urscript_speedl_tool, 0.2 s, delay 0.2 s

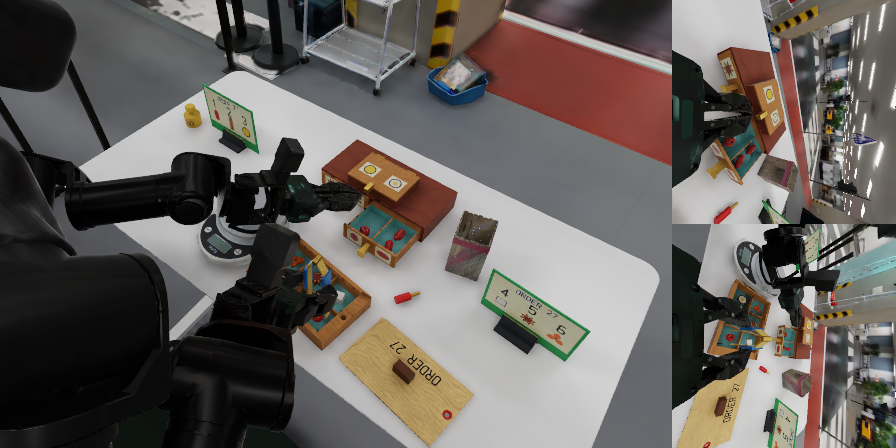R -35 679 445, 39 62 69, 87 0 -49, 42. L 42 740 699, 85 37 38, 41 0 -91, 0. Camera 805, 0 76 65, 100 0 0

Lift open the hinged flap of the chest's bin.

speedl(in_tool([-0.011, 0.001, 0.008, -0.01, 0.00, -0.01]), a=5) # right
rq_move(149) # right
speedl(in_tool([0.080, 0.001, -0.024, 0.06, -0.03, -0.04]), a=5) # left
rq_move(255) # left
